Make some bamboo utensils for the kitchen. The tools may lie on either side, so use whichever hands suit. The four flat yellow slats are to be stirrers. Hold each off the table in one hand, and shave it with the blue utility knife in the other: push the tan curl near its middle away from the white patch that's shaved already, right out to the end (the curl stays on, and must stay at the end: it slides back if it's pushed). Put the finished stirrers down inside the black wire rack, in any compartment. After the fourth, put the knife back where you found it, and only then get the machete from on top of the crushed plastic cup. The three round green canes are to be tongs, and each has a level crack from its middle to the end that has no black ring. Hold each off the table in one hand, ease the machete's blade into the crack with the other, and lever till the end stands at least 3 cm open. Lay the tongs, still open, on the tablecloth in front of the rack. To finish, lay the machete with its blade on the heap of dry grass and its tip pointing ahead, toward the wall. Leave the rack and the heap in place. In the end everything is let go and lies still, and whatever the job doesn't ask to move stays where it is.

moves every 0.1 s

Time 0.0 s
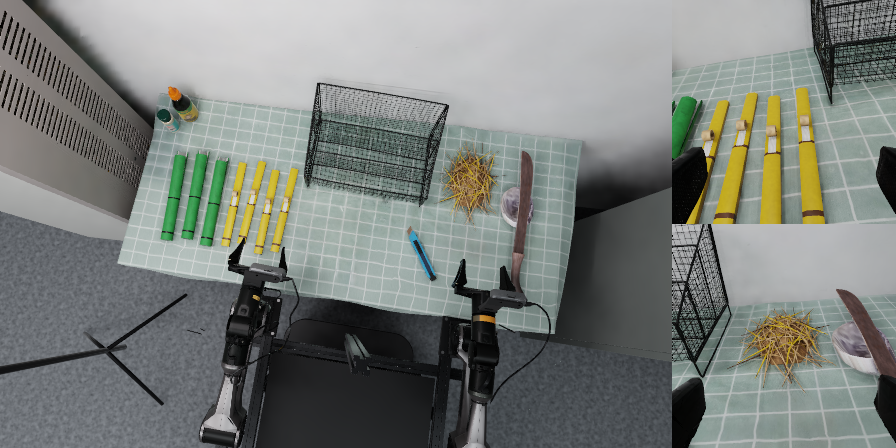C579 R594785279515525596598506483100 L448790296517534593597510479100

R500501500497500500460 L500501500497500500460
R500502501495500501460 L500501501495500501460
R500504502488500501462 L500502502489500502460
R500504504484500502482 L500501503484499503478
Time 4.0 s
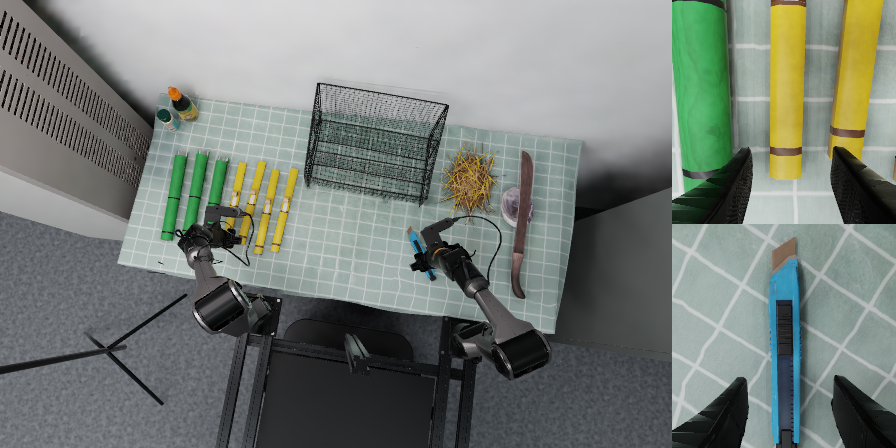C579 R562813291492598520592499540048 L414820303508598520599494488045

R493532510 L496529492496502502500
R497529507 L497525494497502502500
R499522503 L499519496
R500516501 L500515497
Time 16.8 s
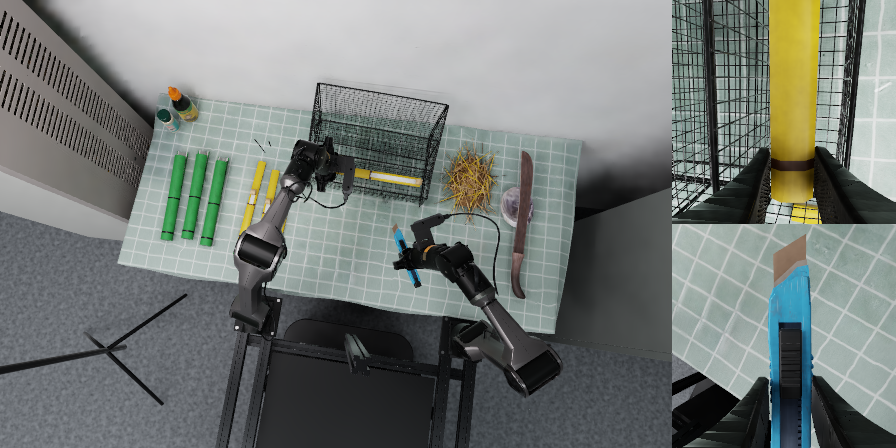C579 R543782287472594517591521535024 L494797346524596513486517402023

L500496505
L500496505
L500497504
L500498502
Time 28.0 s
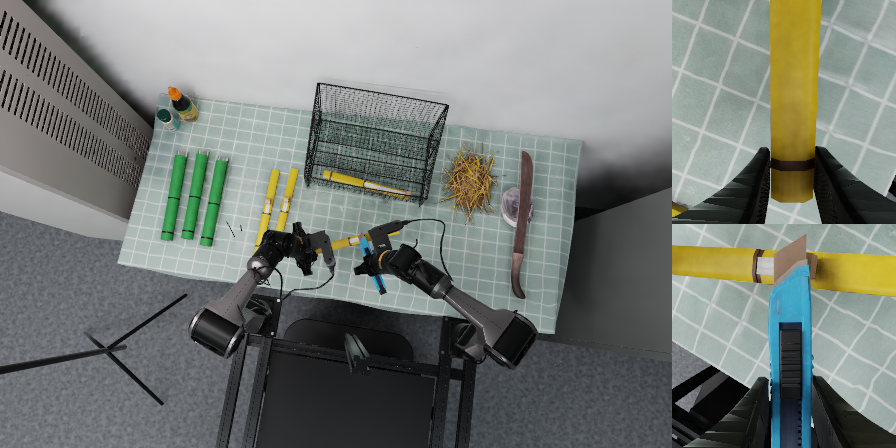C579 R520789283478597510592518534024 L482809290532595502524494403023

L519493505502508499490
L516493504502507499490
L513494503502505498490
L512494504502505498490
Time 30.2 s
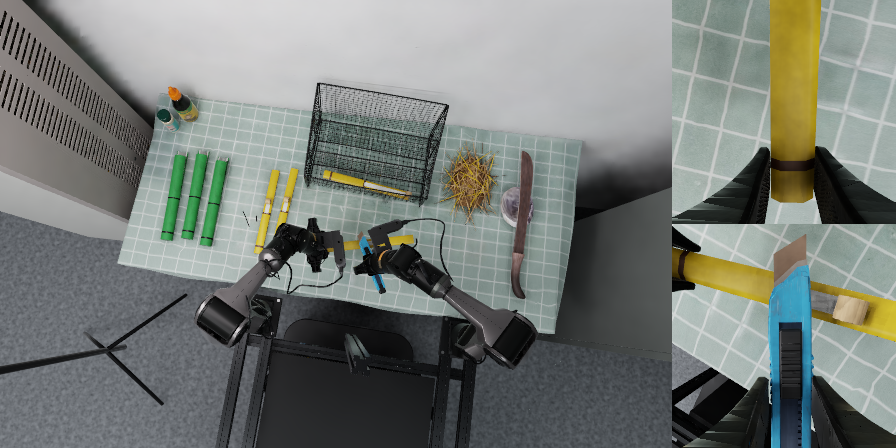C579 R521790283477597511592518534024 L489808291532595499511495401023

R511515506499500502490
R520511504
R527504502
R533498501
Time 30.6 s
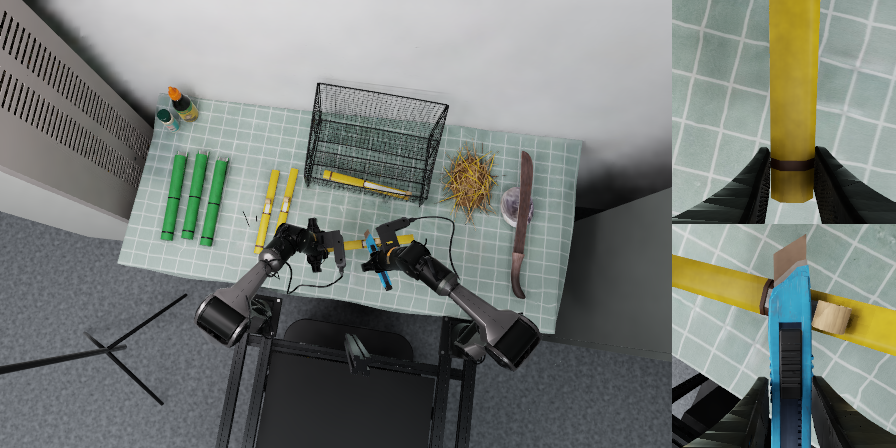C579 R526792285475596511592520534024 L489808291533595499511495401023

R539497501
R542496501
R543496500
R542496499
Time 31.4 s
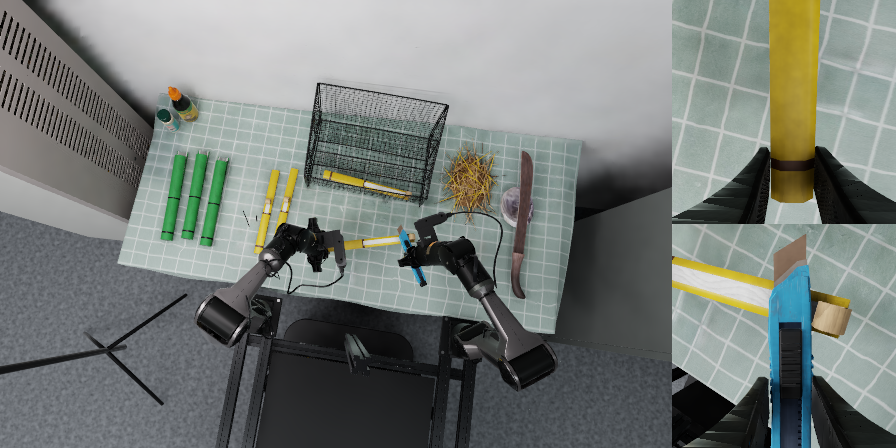C579 R547789288474596510591521535024 L490807291533594499512495401024

R510500497
R508501496 L498501499
R508501496 L498501499
R503498496 L498501499
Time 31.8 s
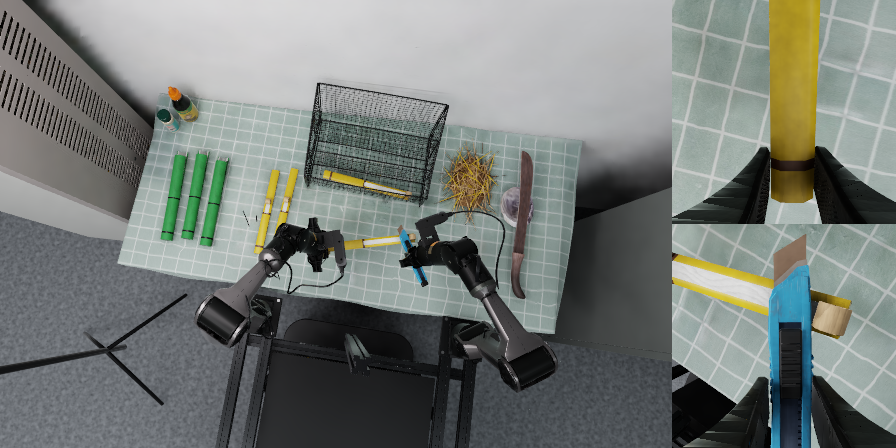C579 R548789288473596510591522536024 L490807292533594500512496401024

R499496495 L498501499
R490490495501503500490 L498501499
R482484495505502501490 L499501499
R481481496507502502490
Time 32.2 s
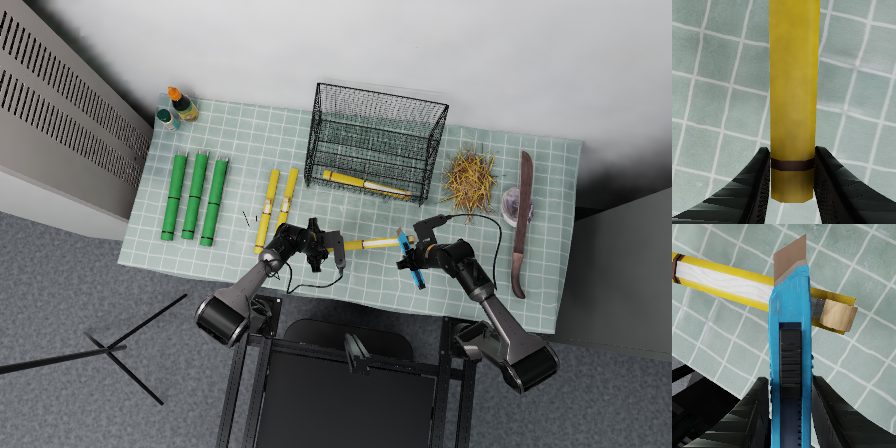C579 R545787286474596511592521533024 L489807291532595499510496401024

R482482498508502503490
R488487501506501503490
R493491502504500502490
R495493502503499502490
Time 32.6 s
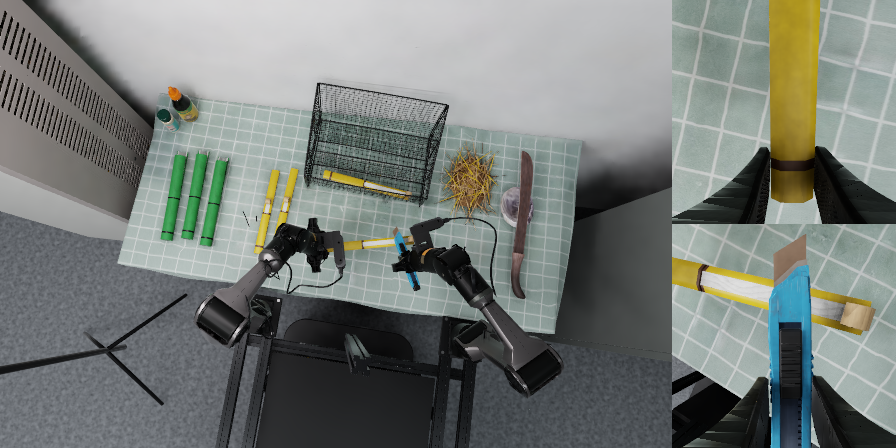C579 R543784285474595516593520532024 L489807291532595499510496401024

R496494502503499502490
R496494502
R496495502
R496496501
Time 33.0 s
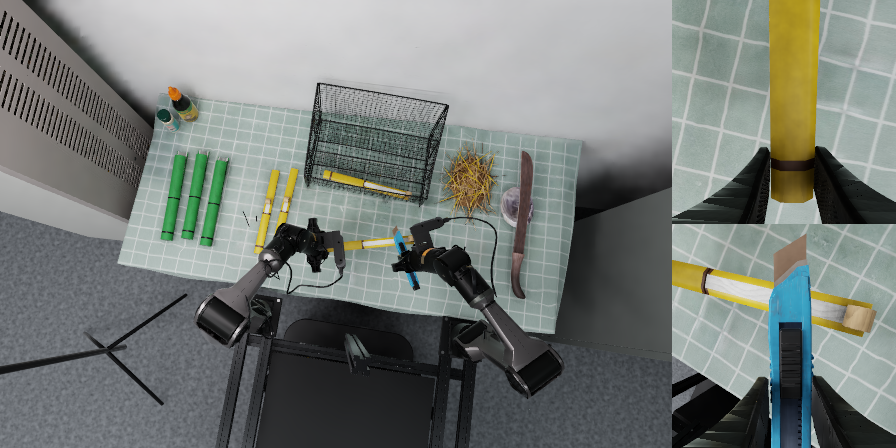C579 R542784285473595517592521533024 L489807291532595499510496401024

R497497501
R499498500
hold
hold
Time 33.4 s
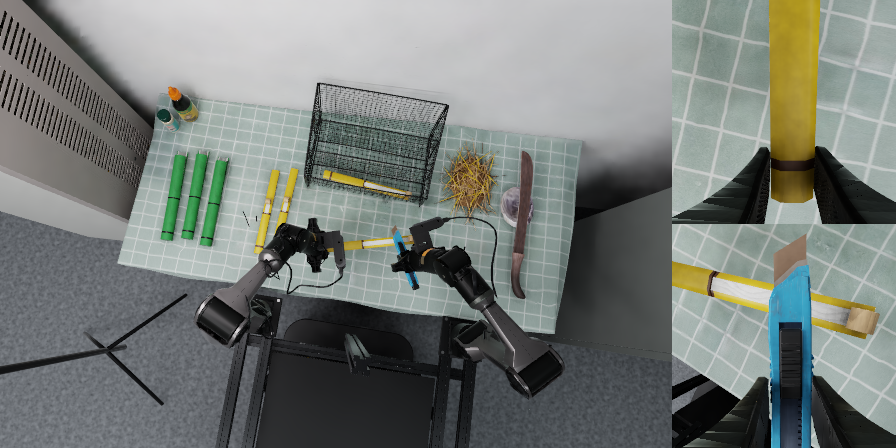C579 R542783286472594518592521533024 L489807291532595499511496401024

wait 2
L500498506501502500490
L501495513502503501490
L502489526504505501490
L503485536505507502490
L501484542506509503490
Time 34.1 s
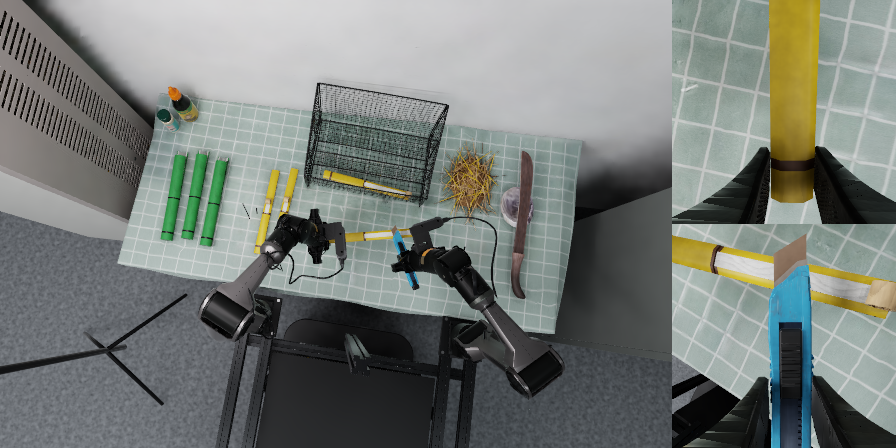C579 R542783286472594518592521534024 L490804299532595501507499400024

L501484542506510503490
L500484542506510503490
L500484542506510504490
L500484542506510504490
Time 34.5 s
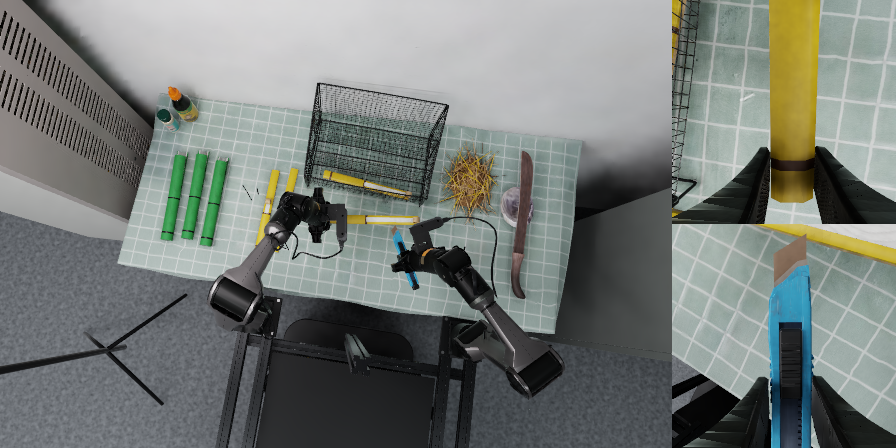C579 R542783286472594518592521534024 L491799312530595504498505400024

L500483542506510504490
L500486543506509504490
L501488543506508504490
L503494544506506503490
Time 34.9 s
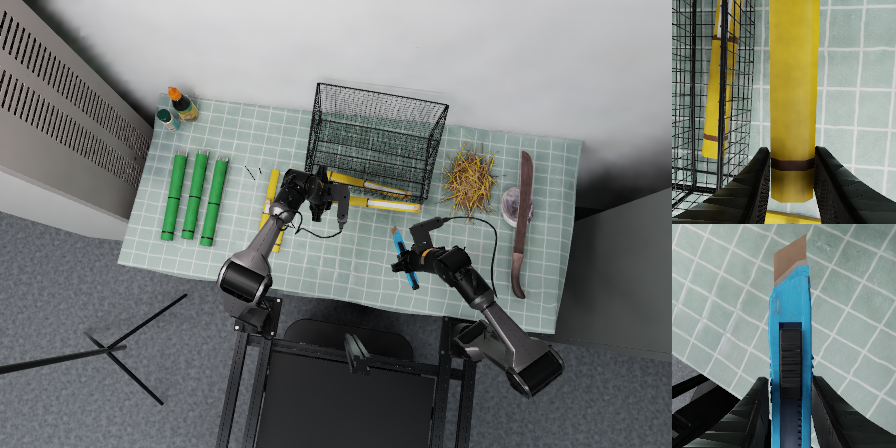C579 R542783286472594518592521534024 L491795324528596507490510401024

L504498544506504503490
L505500545506503503490
L506500545507503504490
R497501500499500499490 L504500538506503504490
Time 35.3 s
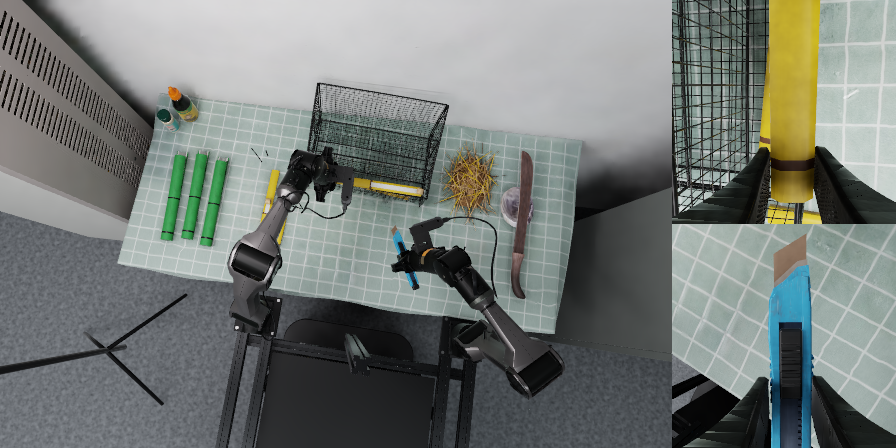C579 R542783286472594518592521534024 L494796340526596512486516402024

R494502499 L503500531505503503490
R487503499 L500499518503502502490
R483505499498501498490 L499498510
R479507500497501498490 L498502505502501503490
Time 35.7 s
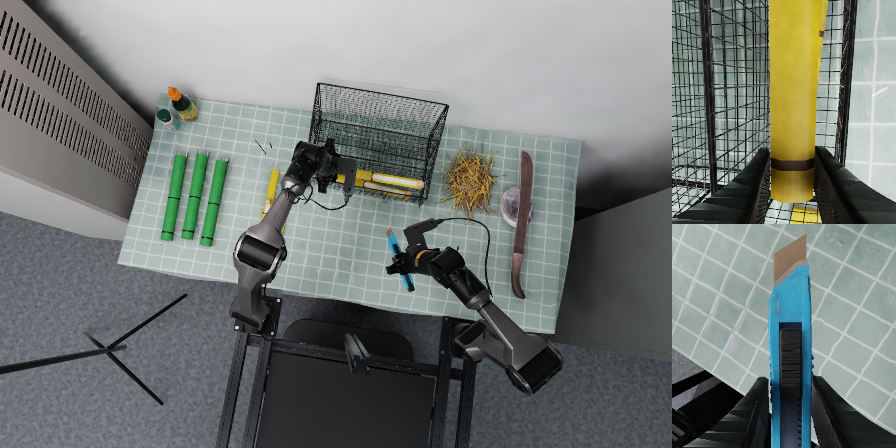C579 R539783284472595517592521534024 L495796345525596514485518403024

R477508501497501498490 L498505505502501505490
R476508501497500498490 L497513505503500509490
R476508500498500497490 L498518505503499511490
R476507500498500497490 L500520505504498513490
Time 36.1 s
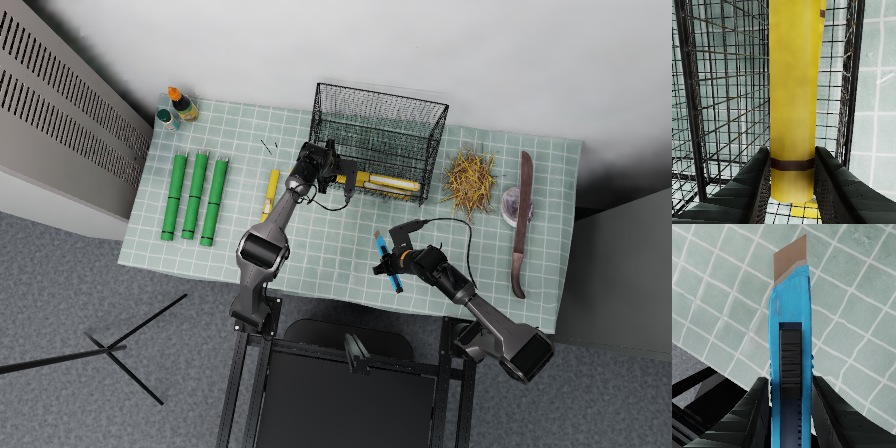C579 R530786283474596513592520534024 L493801346516598515484517403024

R476508500498501497490 L500522505504497514490
R477508500498501498490 L499518505503497513490
R478508500498501498490 L499515505503498512490
R482506501 L499507505503499507490
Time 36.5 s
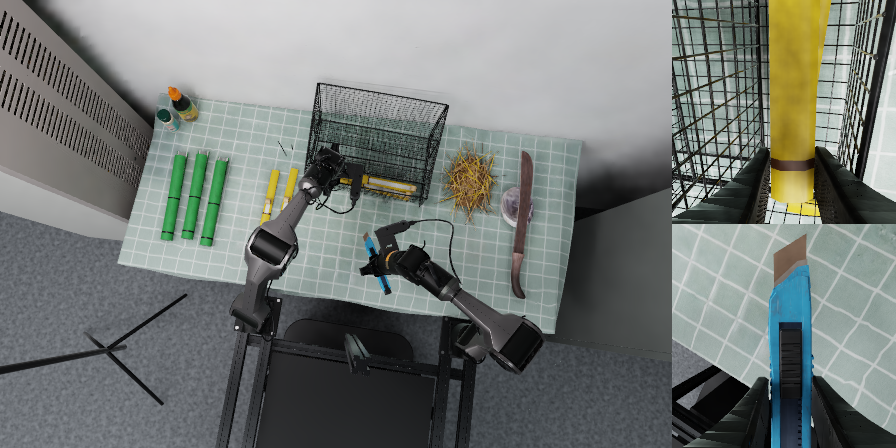C579 R523788282476596511592519534024 L493807346503599516485517402024

R487505502499500498490 L500501504503500504490
R493504502 L500499503502501502514
R496503502 L500499503502501502508
R499503502 L500499503502501502506
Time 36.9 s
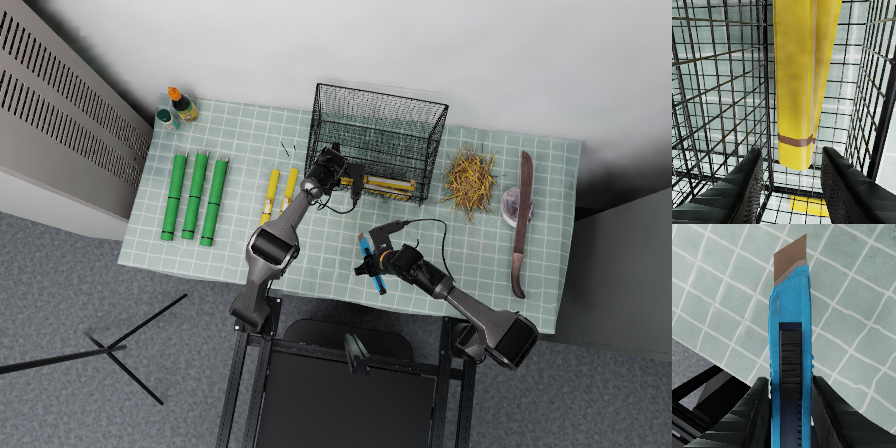C579 R520788282476597510592519534024 L493807347502598518486518403033

R499502502
R500502502
R500503502
R501503501
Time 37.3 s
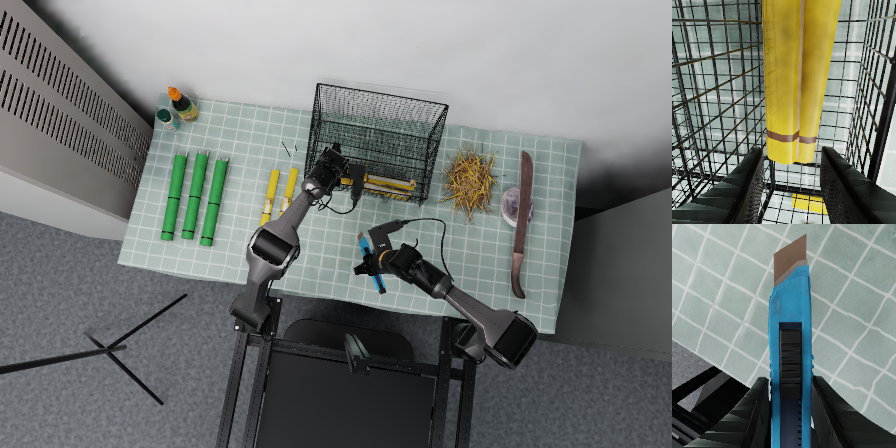C579 R520788283477597511592519534024 L493807347501598519484519403032

L500495500499501497500
L500489499499501494500
L500477496498502489500
L499466493497502484500
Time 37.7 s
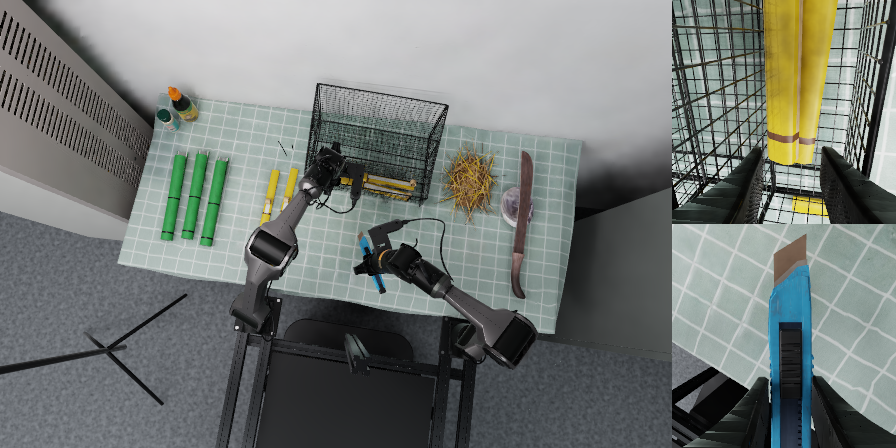C579 R520789283477597511592518534024 L493804347507598517484518403032

L495465485497499484500
L493471477497496486500
L489483467497490490500
L487492462497486493500
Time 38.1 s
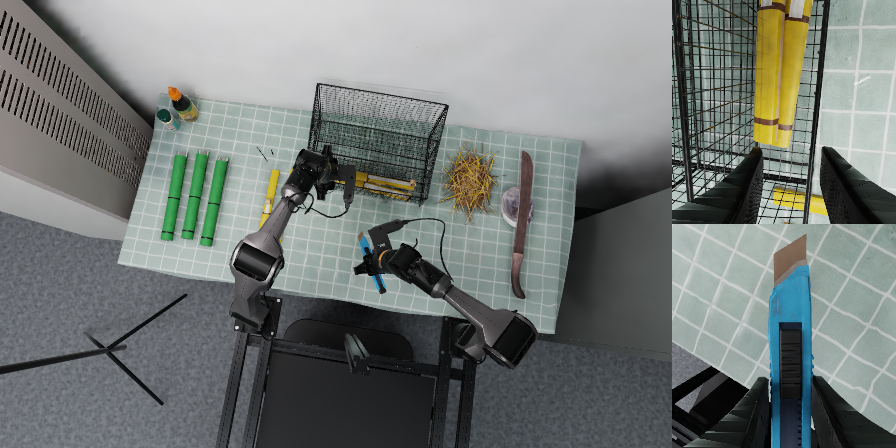C579 R520789283477597511592518534024 L491795339519597515491517402032

L483498463498481495500
L481500468499479495500
L476505474499477495513
L473508478499476495513
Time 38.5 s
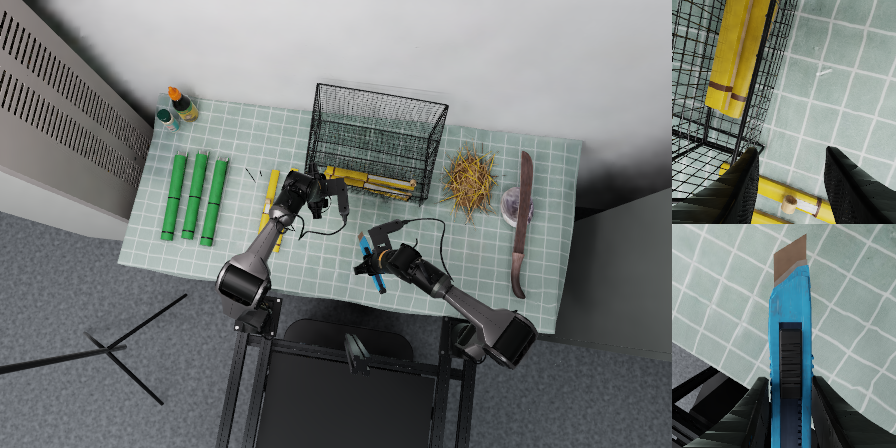C579 R520789283477597511592518534024 L485796328519597517514514402040

L470511481499475495507
L468512483500474495500
L467512484500474495500
L467512484500474496500
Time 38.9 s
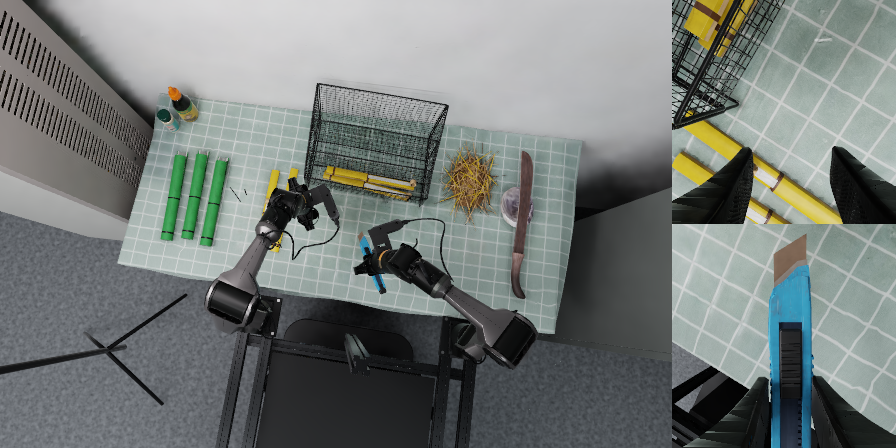C579 R520789283477597511592518534024 L476800321518596520541511410044

L467512484499475496500
L467512483499475496500
L467513483499475495500
L467513483499474495500
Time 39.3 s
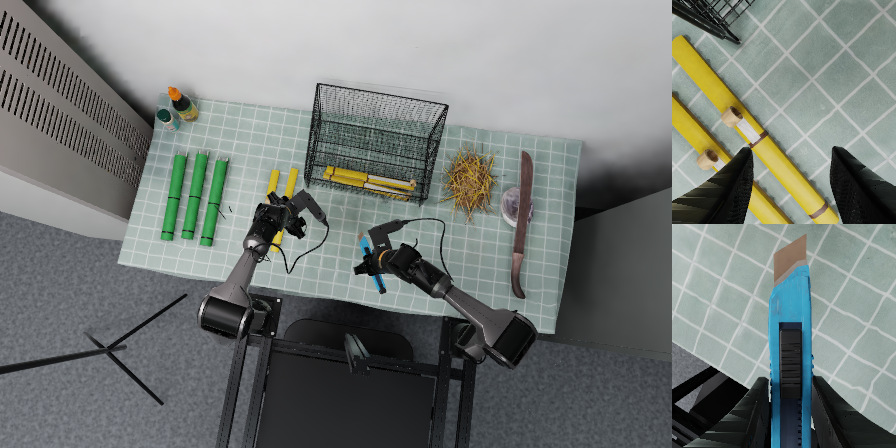C579 R520789283477597511592518534024 L466803316515596522562508422044

L468513483499474495500
L469513482499474495500
L469513482500474495500
L469514482500474495500
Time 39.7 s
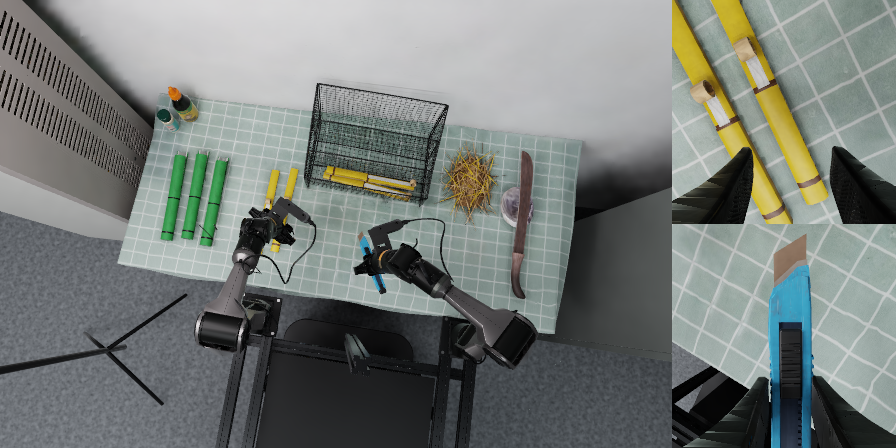C579 R520789283477597511592518534024 L455808309512596524583504444044

L470513483499475495500
L473512485499477496500
L479509488500482496500
L483507490501485497500
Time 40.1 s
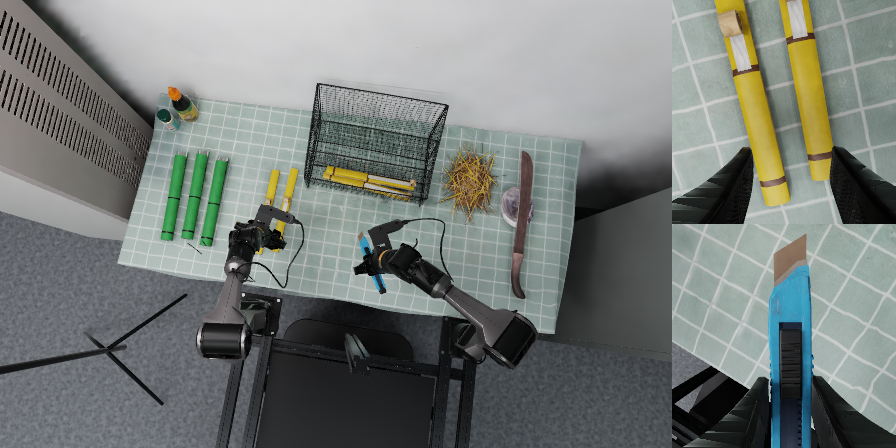C579 R520789283477597511592518534024 L446812304509597524593500464044

L486506492501487497500
L488506493501488498500
L489505494500490498500
L491504495501491498500
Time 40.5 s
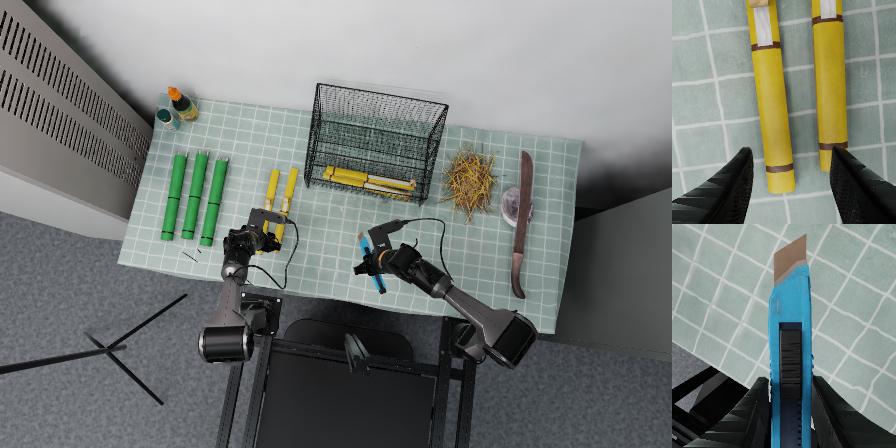C579 R520789283477597511592518534024 L442814302508597525597498475044

L493503496501493498500
L494503496501494498500
L493503496501494498500
L493504495501493499500
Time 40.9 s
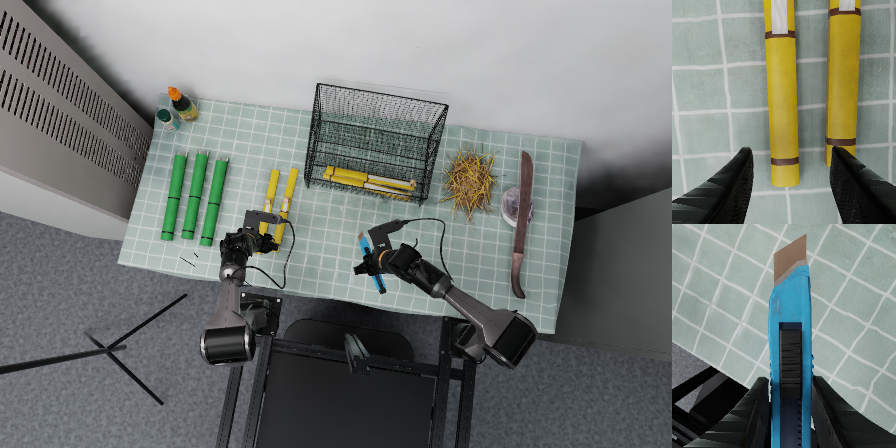C579 R520789283477597511592518534024 L440814301508596525598497481044

L495503496501495499500
L497502498501497499500
L498501499
hold
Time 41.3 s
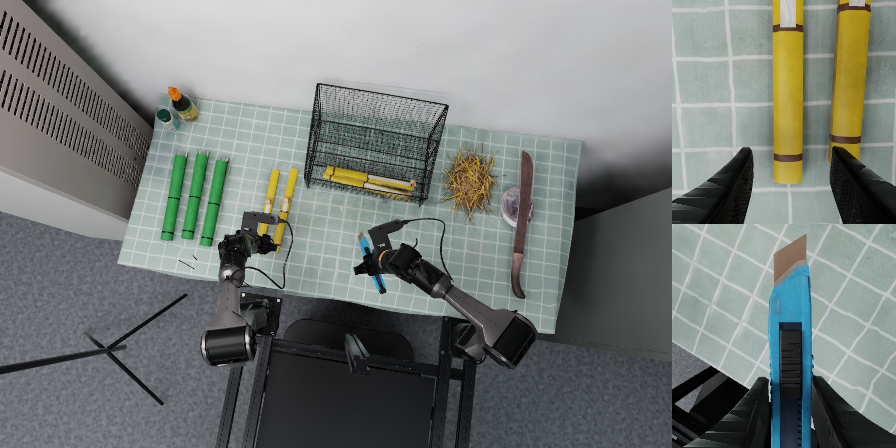C579 R520789283477597511592518534024 L439815301508596525599496484044

hold
hold
hold
hold
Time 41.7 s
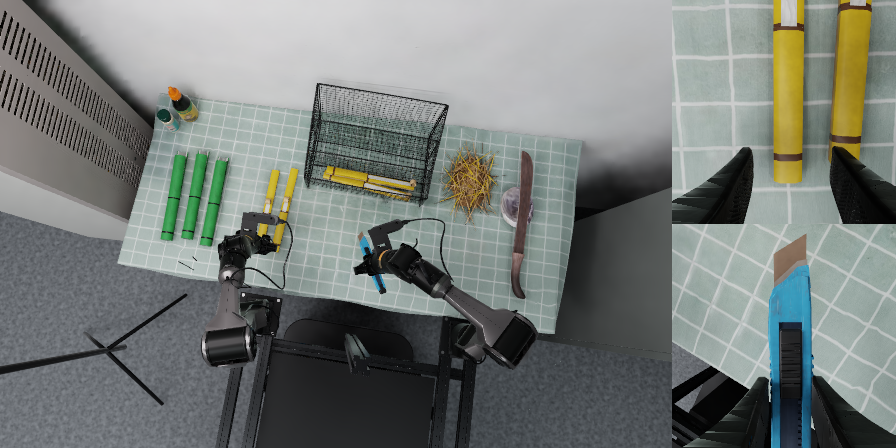C579 R520789283477597511592518534024 L439815300508596526599496485044

hold
hold
hold
L499506498498500501500
L498512495496500501500
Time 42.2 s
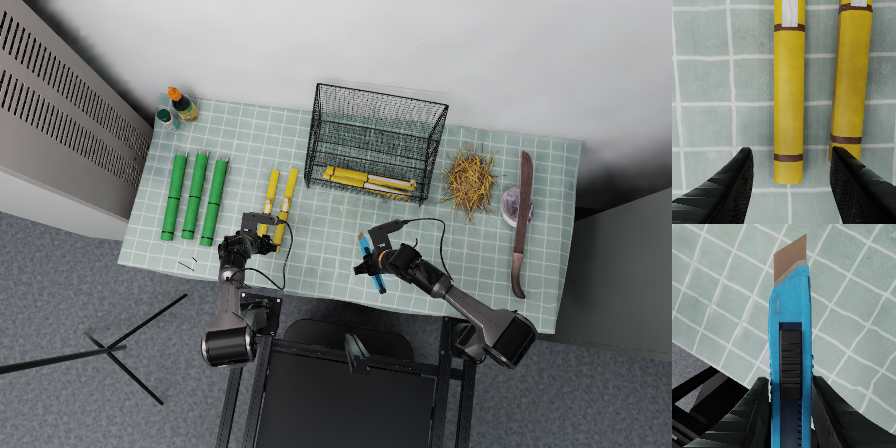C579 R520789283477597511592518534024 L439815300508596526599496485044

L497522491493501502500
L496530487490502502500
L496530489492502502500
L497528492495502502500
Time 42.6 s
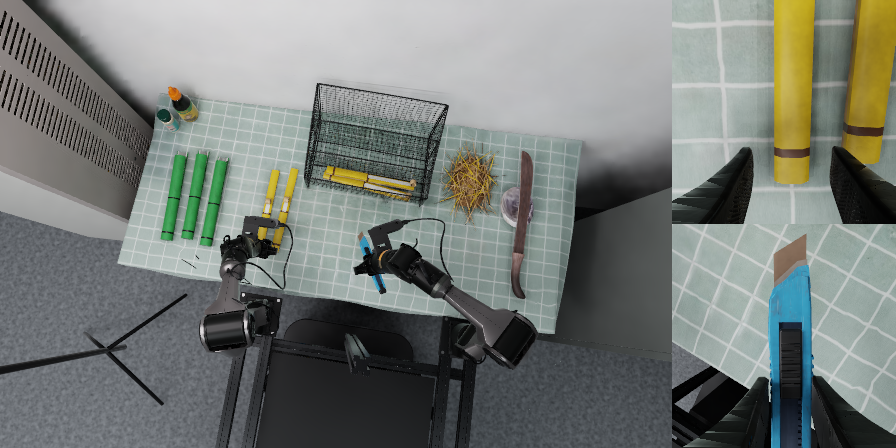C579 R520789283477597511592518534024 L438824297507598518599496485044

L499522496497501501500
L500517499
L501510500
L501506499
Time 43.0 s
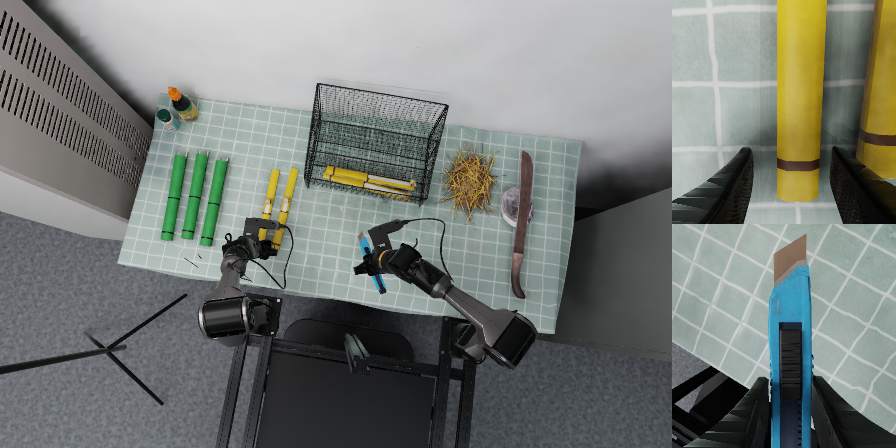C579 R520789283477597511592518534024 L438828297506598518599497485044

L501503498
L501503497
L502503497498501500460
L502503497498501500460
